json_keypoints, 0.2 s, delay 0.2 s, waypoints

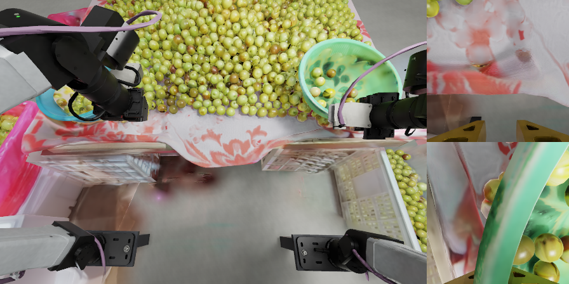R 319 -361 507, 47 -5 -88, 88 1 47, 8. L 298 198 544, 24 2 -97, 1 -100 -2, 18. Camera 54 2 923, 42 1 -91, 2 -100 -1
{"right": {"points": [262.5, -355.0, 613.1, 306.7, -361.6, 500.8, 331.1, -361.4, 513.8]}, "left": {"points": [269.1, 196.5, 660.4, 298.4, 179.3, 543.7, 298.2, 217.6, 544.3]}}

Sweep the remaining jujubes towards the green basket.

{"right": {"points": [260.1, -354.2, 592.2, 299.5, -357.7, 478.5, 317.7, -357.5, 486.5]}, "left": {"points": [269.1, 196.6, 660.2, 298.2, 179.0, 543.5, 297.8, 217.0, 543.9]}}
